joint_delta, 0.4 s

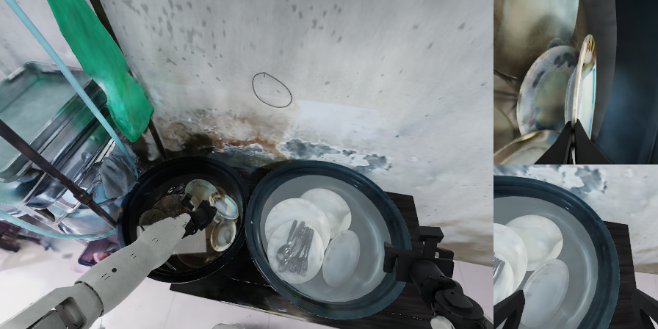R joints 35 -42 5 132 -43 -34 -36, 391 -305 1099, 78 -10 -62, 1 -99 17, 89. L joints 7 37 -41 -71 115 7 -10, 550 258 806, 65 -31 -70, 53 -48 70, 3. Torso joints -62. Base. Head 8 55. Camera 151 67 1722, 57 8 -82, 14 -99 0

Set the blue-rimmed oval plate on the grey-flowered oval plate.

L500500500500497500506511 B500500500
